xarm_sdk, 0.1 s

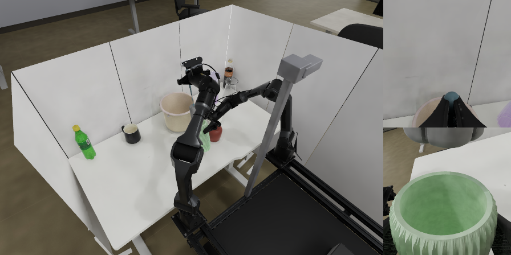R 287 26 199, -8 95 -29, 97 1 -24, 72. L 368 50 493, 94 -19 -30, -17 -98 7, 2. Camera -351 527 1049, 57 -39 -72, -57 -82 0
right.set_servo_cartesian([287.4, 26.2, 199.3, -140.4, -67.9, 53.1])
right.set_gripper_position(615)
left.set_servo_cartesian([367.9, 49.6, 493.2, 166.5, -71.9, 2.9])
left.set_gripper_position(16)

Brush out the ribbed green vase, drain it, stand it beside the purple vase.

right.set_servo_cartesian([287.4, 25.2, 198.2, -135.8, -67.1, 48.3])
right.set_gripper_position(270)
left.set_servo_cartesian([366.8, 34.1, 494.0, 166.3, -73.9, 1.6])
left.set_gripper_position(0)
